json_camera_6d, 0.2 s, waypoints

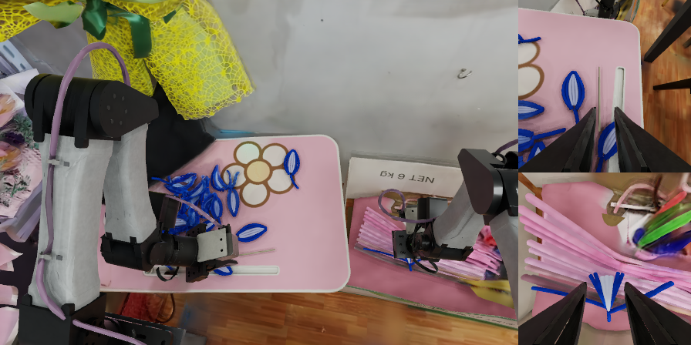R 390 190 901, 11 20 97, 99 -3 -11, 49. L -60 175 713, 77 23 59, 11 87 -48, 23. Camera 1030, -10 -44 -89
{"right": {"position": [0.390, 0.190, 0.901], "rotation": [-0.009, -0.980, 0.201, 0.994, -0.031, -0.105], "gripper": 0.049}, "left": {"position": [-0.060, 0.175, 0.713], "rotation": [0.629, -0.433, -0.646, 0.107, 0.871, -0.480], "gripper": 0.023}}

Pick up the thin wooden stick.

{"right": {"position": [0.390, 0.190, 0.901], "rotation": [-0.009, -0.980, 0.201, 0.994, -0.031, -0.105], "gripper": 0.050}, "left": {"position": [-0.052, 0.175, 0.731], "rotation": [0.626, -0.433, -0.648, 0.134, 0.879, -0.458], "gripper": 0.023}}
